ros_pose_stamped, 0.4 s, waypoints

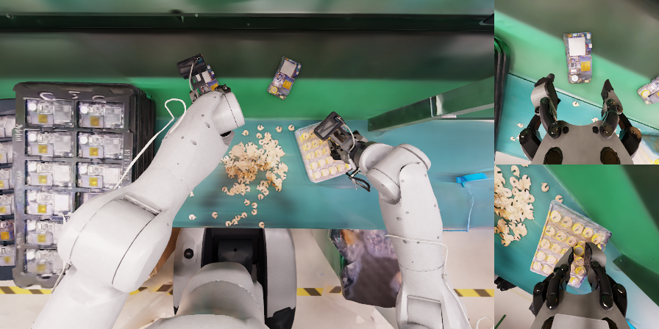R 426 -306 96, 34 26 -90, 71 -70 6, 18. L 564 54 74, 43 20 -88, 40 -92 -2, 82. Camera 367 -63 854, -2 1 -100, 1 -100 -1
right_pose: {position: {x: 0.4262, y: -0.3064, z: 0.0961}, orientation: {x: -0.898, y: -0.383, z: -0.212, w: 0.056}}
right_gripper: {position: 0.0183}
left_pose: {position: {x: 0.5639, y: 0.0535, z: 0.0736}, orientation: {x: -0.950, y: -0.196, z: -0.237, w: 0.057}}
left_gripper: {position: 0.0815}

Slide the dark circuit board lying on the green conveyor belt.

right_pose: {position: {x: 0.4260, y: -0.3063, z: 0.0959}, orientation: {x: -0.897, y: -0.383, z: -0.212, w: 0.055}}
right_gripper: {position: 0.0080}
left_pose: {position: {x: 0.5626, y: 0.0529, z: 0.0727}, orientation: {x: -0.950, y: -0.196, z: -0.234, w: 0.058}}
left_gripper: {position: 0.0829}
